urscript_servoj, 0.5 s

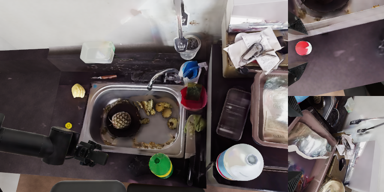R joints 61 -51 -105 -113 -46 55 81, 263 -551 518, 70 41 -58, 48 -88 -4, 103. L joints 79 130 30 -129 34 46 -11, 245 257 19, 0 -1 -100, -97 26 0, 57. Camera 146 -199 1115, 34 20 -92, 7 -98 -19
servoj([1.0567, -0.8888, -1.8410, -1.9729, -0.7943, 0.9559, 1.4163]) # right
rq_move(0) # right
servoj([1.3757, 2.2697, 0.5196, -2.2565, 0.5929, 0.7955, -0.1993]) # left
rq_move(113) # left

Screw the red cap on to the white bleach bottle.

servoj([1.3893, 2.2763, 0.5268, -2.2434, 0.5946, 0.7938, -0.1982]) # left
rq_move(230) # left
